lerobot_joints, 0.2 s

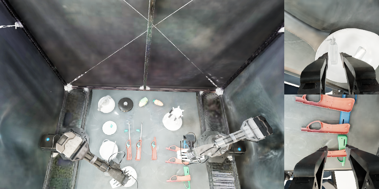R joints 22 -20 41 -1 68 112, -91 -250 132, 0 0 -100, 1 -100 0, 31. L joints -30 21 16 0 53 -154, -208 119 23, -1 0 -100, 56 -83 0, 22. Camera -206 45 1264, 42 -2 -91, 2 -100 3
{"right_j1.pos": 21.7, "right_j2.pos": -19.6, "right_j3.pos": 41.2, "right_j4.pos": -0.8, "right_j5.pos": 68.2, "right_j6.pos": 111.9, "right_grip.pos": 49, "left_j1.pos": -30.4, "left_j2.pos": 21.0, "left_j3.pos": 16.5, "left_j4.pos": 0.0, "left_j5.pos": 53.4, "left_j6.pos": -153.7, "left_grip.pos": 34}

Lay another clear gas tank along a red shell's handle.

{"right_j1.pos": 21.7, "right_j2.pos": -19.6, "right_j3.pos": 41.2, "right_j4.pos": -0.8, "right_j5.pos": 68.2, "right_j6.pos": 111.9, "right_grip.pos": 50, "left_j1.pos": -30.5, "left_j2.pos": 21.5, "left_j3.pos": 16.0, "left_j4.pos": 0.2, "left_j5.pos": 54.1, "left_j6.pos": -153.5, "left_grip.pos": 34}
